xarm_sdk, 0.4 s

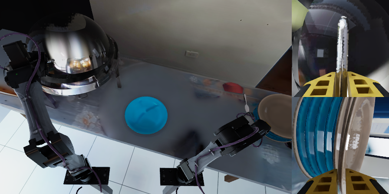R 232 -675 107, 44 -85 -29, 15 -25 96, 6. L 386 395 401, 85 20 -49, 52 -11 85, 10. Camera -166 -40 941, 56 -1 -83, 1 -100 2
right.set_servo_cartesian([231.7, -674.6, 107.2, 107.0, 1.0, 27.9])
right.set_gripper_position(52)
left.set_servo_cartesian([386.2, 394.6, 400.5, 120.3, -11.5, 96.8])
left.set_gripper_position(95)

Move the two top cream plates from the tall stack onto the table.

right.set_servo_cartesian([228.7, -666.4, 118.0, 105.6, 0.6, 27.9])
right.set_gripper_position(186)
left.set_servo_cartesian([441.5, 381.2, 472.5, 109.6, -8.5, 99.3])
left.set_gripper_position(0)
